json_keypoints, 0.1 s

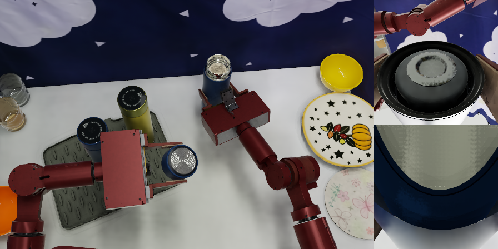R 570 -56 131, 83 49 -27, 51 -86 1, 64. L 326 9 257, 23 -97 -7, 96 22 19, 64. Camera 80 -32 962, 42 4 -91, 9 -100 0
{"right": {"points": [470.5, -114.8, 162.8, 548.6, -19.7, 130.4, 591.7, -92.3, 131.3]}, "left": {"points": [297.6, 125.4, 265.7, 365.8, 18.1, 265.3, 285.2, 0.0, 249.0]}}

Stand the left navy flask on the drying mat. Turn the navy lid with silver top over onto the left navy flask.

{"right": {"points": [470.5, -114.7, 162.7, 559.0, -37.2, 130.4, 581.2, -74.6, 130.9]}, "left": {"points": [309.2, 141.8, 281.7, 360.1, 31.7, 294.1, 318.4, 20.4, 288.8]}}
